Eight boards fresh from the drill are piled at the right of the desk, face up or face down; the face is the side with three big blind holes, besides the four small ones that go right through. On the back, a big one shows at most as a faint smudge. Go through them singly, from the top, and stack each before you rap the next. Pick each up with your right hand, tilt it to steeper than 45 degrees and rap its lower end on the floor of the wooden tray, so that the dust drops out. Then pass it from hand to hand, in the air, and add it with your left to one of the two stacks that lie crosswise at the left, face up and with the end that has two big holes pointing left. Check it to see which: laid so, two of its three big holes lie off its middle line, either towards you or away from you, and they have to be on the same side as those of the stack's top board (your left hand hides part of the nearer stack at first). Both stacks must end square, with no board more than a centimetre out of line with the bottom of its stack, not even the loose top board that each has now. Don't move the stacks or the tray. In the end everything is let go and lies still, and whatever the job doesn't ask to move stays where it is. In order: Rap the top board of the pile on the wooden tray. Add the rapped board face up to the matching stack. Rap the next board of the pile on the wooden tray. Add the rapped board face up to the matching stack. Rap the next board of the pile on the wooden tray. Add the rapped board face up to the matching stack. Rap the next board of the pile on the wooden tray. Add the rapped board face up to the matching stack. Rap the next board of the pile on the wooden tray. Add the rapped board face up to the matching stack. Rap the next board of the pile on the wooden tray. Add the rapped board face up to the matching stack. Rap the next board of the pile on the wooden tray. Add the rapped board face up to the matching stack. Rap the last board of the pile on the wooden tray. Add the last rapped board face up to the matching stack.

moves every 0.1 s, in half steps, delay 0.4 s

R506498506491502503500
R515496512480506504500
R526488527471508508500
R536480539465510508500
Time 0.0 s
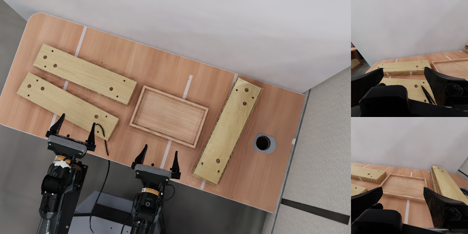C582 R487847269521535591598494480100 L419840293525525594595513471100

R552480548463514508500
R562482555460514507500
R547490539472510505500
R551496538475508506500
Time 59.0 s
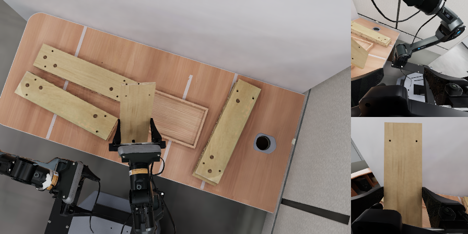C582 R467799287487518597598520509091 L437817228574557465484465408099

R474478427506480519490 L484452509482500483500
R469474424509476520490 L484452514482502483500
R474474435508478518490 L488456515483502487500
R472470434509472520490 L491454518483502487500
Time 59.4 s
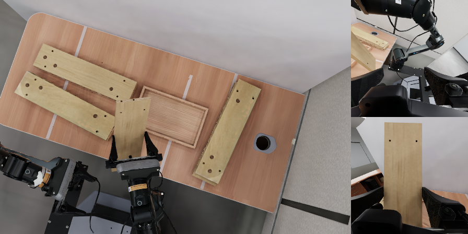C582 R464797276479516597595527516091 L434811228578549461481460411099

R467468431508466525490 L492452521481504487500
R474472452506474519490 L497464518486502490500
R475468458504472520490 L508466516486504490500
R469462458503468522490 L515464514486506490500
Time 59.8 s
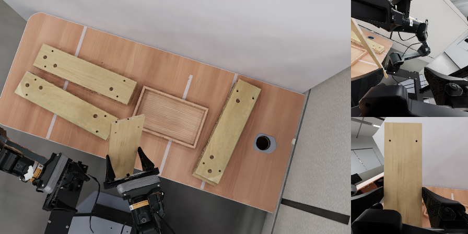C582 R460795263466511593589534529091 L431805230581538455475453415099

R464454455503460528490 L523460511483508487500
R463450459505460528490 L528456510482506485500
R472460473503472522490 L523464505485502488500
R477458480504476520490 L522470501488502489500
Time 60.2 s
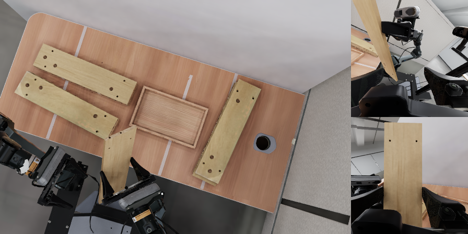C582 R455792254450505586579542544091 L430800233581532450471448420099

R479458482504478520490 L518476498490504489500
R479456482505478522490 L518478498490504489500
R481460487504482520490 L518482496492502490500
R484464489504484518490 L515488495493502492500
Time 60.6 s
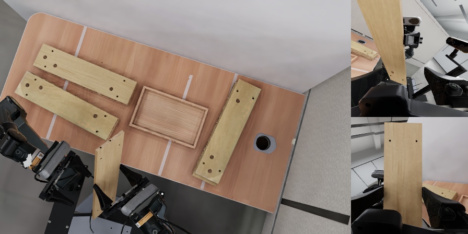C582 R450788247433500574564550558091 L432795234580525445466443425099

R484466490501486516490 L513490494496502493500
R485470492501486515490 L511492494496502493500
R485470492501486515490 L511492494496502493500
R484470495501488515490 L511494494496504493500
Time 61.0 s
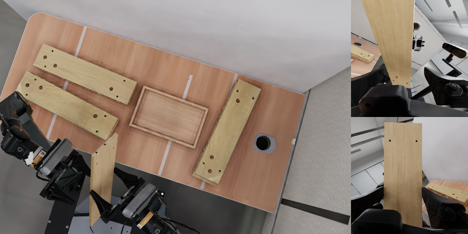C582 R448785244425494566554554565091 L434793235580519443462441428099

R487474500502494512490 L509494495496502495500
R491478503503498508490 L509496495
R491482505502498506490 L506496494
R494484506 L506496494
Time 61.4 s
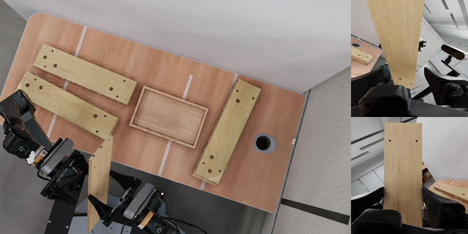C582 R446783241421491560545557568091 L435792235580516442461441430099

R494484506 L506496492
R494484508 L504496494
R496486508 L503498495
R497490505
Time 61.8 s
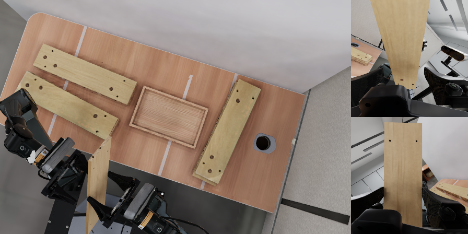C582 R445782241419489558542559569091 L436792235579515441460440430099

R499494503
hold
hold
hold
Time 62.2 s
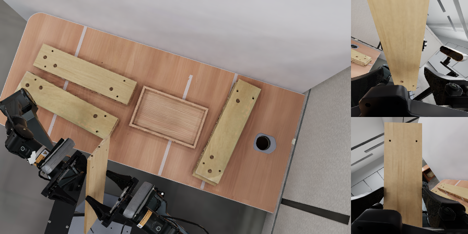C582 R444780241419488558541559569091 L436791235580514441459441431099

hold
R513492500500506506490 L505480509493496498500
R525486500498512513490 L508460518486492496500
R535476503497518522490 L512442530479488492500
R540470506496520527490 L512434536473486490500
R533472504497516522490 L511444532478488490500
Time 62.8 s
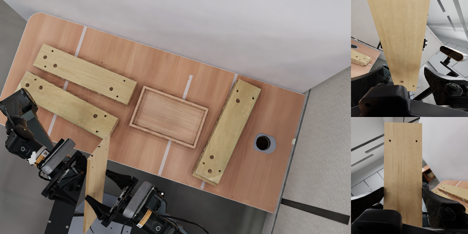C582 R444780242420487558541559570091 L436791234580514441459441431099

R529470511497518524490 L513448534476486491500
R525466519496520527490 L516446537473486490500
R523466524496520527490 L518448536473486488500
R516470528496518525490 L515454533473486488500
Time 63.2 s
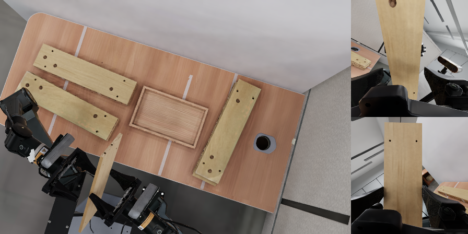C582 R448777243426481565540565565091 L438784238584506446462435434099

R509482520497512516490 L508468523482490491500
R504492511497506509490 L502482514492496494500
R501500504 L500494506
L499496504
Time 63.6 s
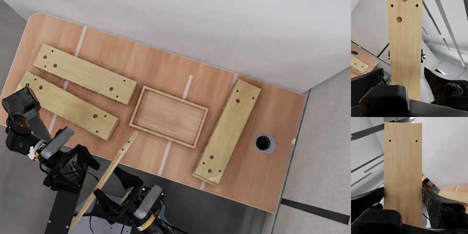C582 R452771246437473572537572559091 L441777243588495452464428440099

L499498504
R499502503 L499498504
L499498504
L499498504
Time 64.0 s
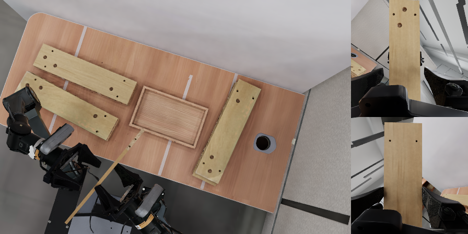C582 R453769248441470575536574557091 L442775245589490455463426443099

hold
hold
hold
L504500499499498503500
